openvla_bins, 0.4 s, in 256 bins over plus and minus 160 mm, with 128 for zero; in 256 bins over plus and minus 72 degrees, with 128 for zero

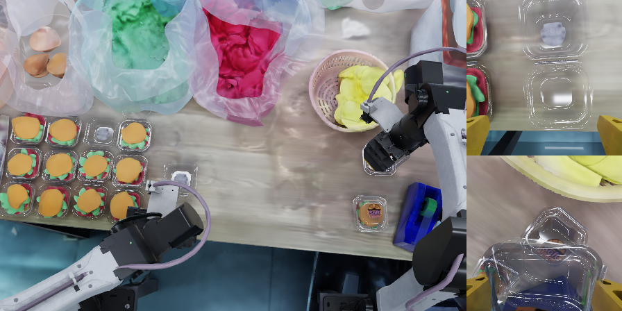R 337 -13 871, 0 30 96, 80 -57 17, 72. L -146 133 870, 0 -18 98, 99 12 2, 90. Camera 953, 0 -25 -97

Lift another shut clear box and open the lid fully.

46 138 132 128 135 151 191 136 118 105 113 156 167 244
